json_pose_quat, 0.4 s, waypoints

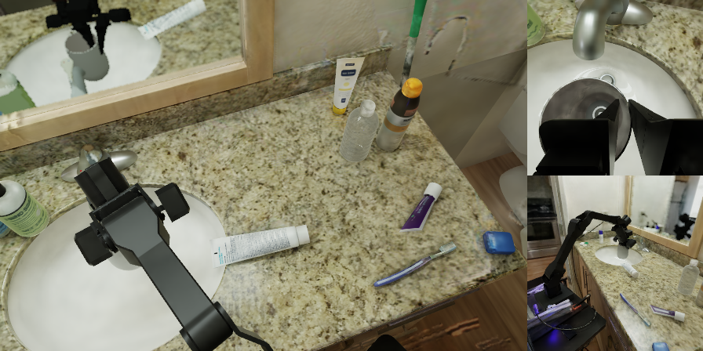R 551 -38 55, 51 -8 -86, -16 -99 1, 8. Camera 146 0 758, 39 -35 -85, -67 -74 -1
{"arm": {"position": [0.551, -0.038, 0.055], "rotation": [0.024, 0.961, -0.074, 0.266], "gripper": 0.008}}

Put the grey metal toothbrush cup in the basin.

{"arm": {"position": [0.559, -0.027, -0.010], "rotation": [0.011, 0.966, -0.033, 0.258], "gripper": 0.000}}
